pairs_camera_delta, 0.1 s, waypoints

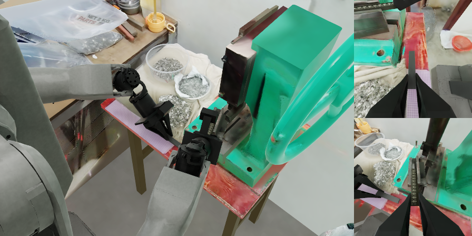R 84 60 1085, 26 -20 95, 94 28 -20, 17. L -28 53 1183, 57 79 23, -63 60 -48, 17. Camera 1004, 1 -60 -80

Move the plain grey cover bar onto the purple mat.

R: position x=+0 y=+2 z=+1 rotation rx=-0.3 ry=-0.1 rz=+0.5 grip=-17 | L: position x=-32 y=-21 z=+3 rotation rx=+0.0 ry=+3.6 rz=+3.5 grip=-17
